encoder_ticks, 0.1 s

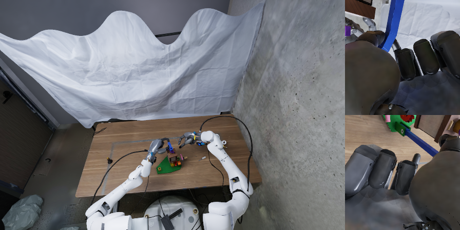R joints -23 -48 -24 -106 5 -33 57, 543 -102 243, -45 55 -70, -85 -3 53, 42, tips -73 -140 221, -72 -192 222, -31 -144 124, -10 -148 121, 4 -149 111. L joints 34 46 50 -117 8 16 22, 564 -20 253, 34 -80 -49, 93 24 27, 12, tips -46 150 222, -45 170 222, -23 143 133, -4 147 129, 11 154 118. Camera -90 -40 1311, 67 -1 -75, -6 -100 -3
1788,1497,1774,844,2106,1675,2694,42,-73,-140,221,-72,-192,222,-31,-144,124,-10,-148,121,4,-149,111,2432,2568,2620,721,2142,2225,2294,12,-46,150,222,-45,170,222,-23,143,133,-4,147,129,11,154,118

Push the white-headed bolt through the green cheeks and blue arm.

1788,1497,1774,844,2106,1675,2694,43,-73,-140,220,-72,-191,222,-31,-144,124,-10,-148,122,4,-150,111,2432,2568,2621,723,2141,2223,2292,0,-47,149,222,-45,170,222,-23,143,133,-4,147,129,11,155,117
